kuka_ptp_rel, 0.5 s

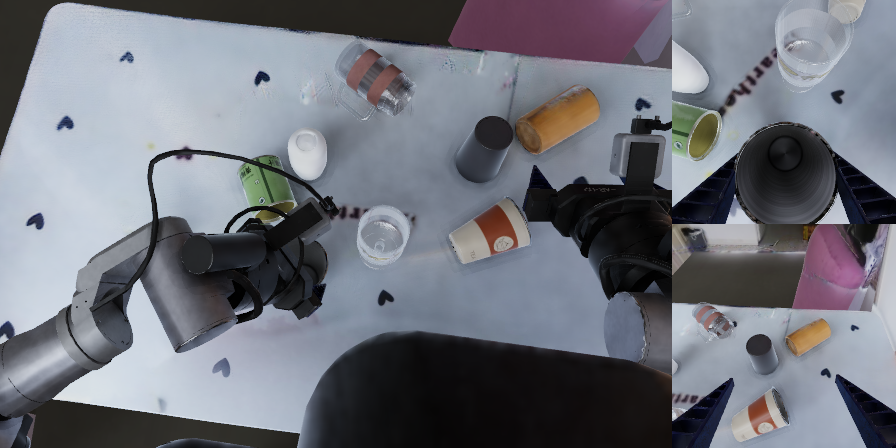R joints -10 -6 -7 -139 -13 86 -92, 439 -220 249, 82 11 -57, 13 -99 -1, 103. L joints -14 46 -31 -130 36 73 82, 315 109 108, 36 -38 -85, -72 -69 0, 80. Camera 118 38 911, 31 4 -95, 13 -99 0

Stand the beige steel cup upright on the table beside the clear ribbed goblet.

R: PTP_REL {A1 -0.29, A2 -1.17, A3 -2.08, A4 -0.01, A5 -2.29, A6 0.56, A7 -0.45}
L: PTP_REL {A1 -1.97, A2 -0.56, A3 -1.85, A4 -3.53, A5 0.84, A6 3.98, A7 0.27}
L: GRIP(39.1)
